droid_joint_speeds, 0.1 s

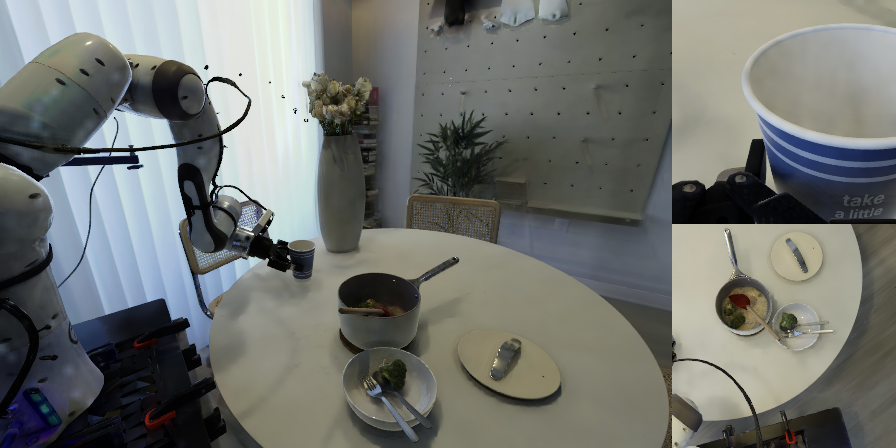R joints 29 50 11 -109 -101 109 -24, 592 222 89, 75 -54 -37, -59 -81 -1, 77. Camera 158 -586 559, 53 77 -35, 82 -58 -2

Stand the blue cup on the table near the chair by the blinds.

[0.01, 0.11, -0.02, 0.10, -0.10, 0.04, 0.02, 0.07]
